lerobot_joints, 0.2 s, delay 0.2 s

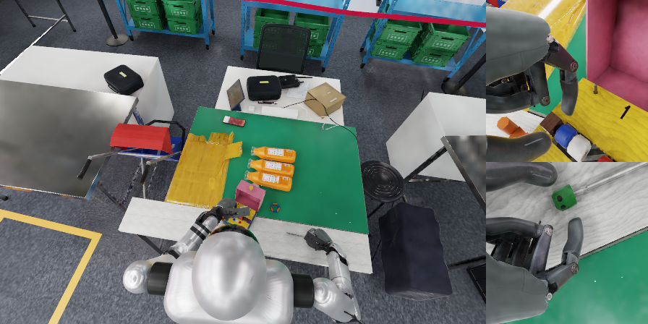R joints 3 -32 6 -69 26 12 -25, 318 -382 19, 20 61 -77, 97 -2 24, 33, tips 17 100 121, 8 133 140, -4 97 79, -24 102 82, -45 98 76. L joints -20 -3 -33 -80 -47 -25 23, 400 33 84, 8 -35 -93, -90 37 -21, 22, tips 3 -106 115, -4 -127 140, -11 -95 78, -31 -98 78, -52 -94 71. Camera -85 -23 1341, 54 2 -84, 8 -100 3
{"right_j1.pos": 2.6, "right_j2.pos": -31.9, "right_j3.pos": 5.7, "right_j4.pos": -68.7, "right_j5.pos": 25.9, "right_j6.pos": 11.9, "right_j7.pos": -25.5, "right_grip.pos": 31, "right_thumb_x.pos": 16.7, "right_thumb_y.pos": 100.3, "right_thumb_z.pos": 121.3, "right_index_x.pos": 8.4, "right_index_y.pos": 132.6, "right_index_z.pos": 139.5, "right_middle_x.pos": -4.2, "right_middle_y.pos": 96.9, "right_middle_z.pos": 78.6, "right_ring_x.pos": -23.8, "right_ring_y.pos": 102.0, "right_ring_z.pos": 82.3, "right_little_x.pos": -45.2, "right_little_y.pos": 98.5, "right_little_z.pos": 75.7, "left_j1.pos": -19.8, "left_j2.pos": -2.8, "left_j3.pos": -32.7, "left_j4.pos": -79.7, "left_j5.pos": -47.1, "left_j6.pos": -25.3, "left_j7.pos": 23.0, "left_grip.pos": 21, "left_thumb_x.pos": 3.3, "left_thumb_y.pos": -106.2, "left_thumb_z.pos": 115.2, "left_index_x.pos": -3.8, "left_index_y.pos": -127.3, "left_index_z.pos": 140.3, "left_middle_x.pos": -11.4, "left_middle_y.pos": -95.3, "left_middle_z.pos": 77.7, "left_ring_x.pos": -30.9, "left_ring_y.pos": -98.3, "left_ring_z.pos": 78.2, "left_little_x.pos": -51.6, "left_little_y.pos": -94.1, "left_little_z.pos": 71.3}

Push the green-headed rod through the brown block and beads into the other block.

{"right_j1.pos": 1.6, "right_j2.pos": -31.5, "right_j3.pos": 6.4, "right_j4.pos": -66.7, "right_j5.pos": 26.5, "right_j6.pos": 11.3, "right_j7.pos": -26.5, "right_grip.pos": 13, "right_thumb_x.pos": 20.3, "right_thumb_y.pos": 107.9, "right_thumb_z.pos": 111.6, "right_index_x.pos": 8.8, "right_index_y.pos": 127.2, "right_index_z.pos": 137.3, "right_middle_x.pos": -4.2, "right_middle_y.pos": 96.9, "right_middle_z.pos": 78.6, "right_ring_x.pos": -23.8, "right_ring_y.pos": 102.0, "right_ring_z.pos": 82.2, "right_little_x.pos": -45.2, "right_little_y.pos": 98.5, "right_little_z.pos": 75.7, "left_j1.pos": -19.8, "left_j2.pos": -2.8, "left_j3.pos": -32.6, "left_j4.pos": -79.7, "left_j5.pos": -47.1, "left_j6.pos": -25.3, "left_j7.pos": 23.0, "left_grip.pos": 24, "left_thumb_x.pos": 3.4, "left_thumb_y.pos": -106.4, "left_thumb_z.pos": 115.0, "left_index_x.pos": -3.8, "left_index_y.pos": -127.2, "left_index_z.pos": 140.3, "left_middle_x.pos": -11.4, "left_middle_y.pos": -95.3, "left_middle_z.pos": 77.7, "left_ring_x.pos": -30.9, "left_ring_y.pos": -98.3, "left_ring_z.pos": 78.2, "left_little_x.pos": -51.6, "left_little_y.pos": -94.1, "left_little_z.pos": 71.3}
